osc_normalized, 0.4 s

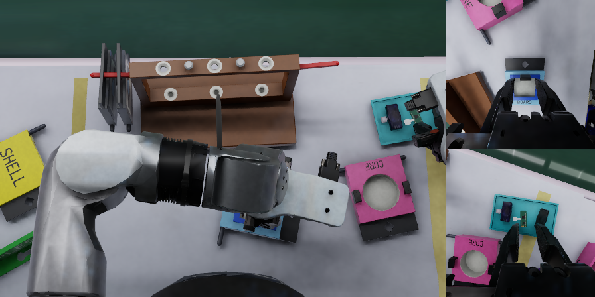R 303 -250 22, 47 16 -87, 33 -95 0, 25. L 195 -55 34, -5 -17 -98, -98 21 1, 33. Camera 87 5 847, 22 1 -98, 0 -100 -1

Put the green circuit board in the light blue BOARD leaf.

[-0.001, 0.002, 0.001, 0.000, 0.000, 0.000, 0.42, 0.004, -0.001, -0.008, -0.001, -0.005, -0.001, 0.22]
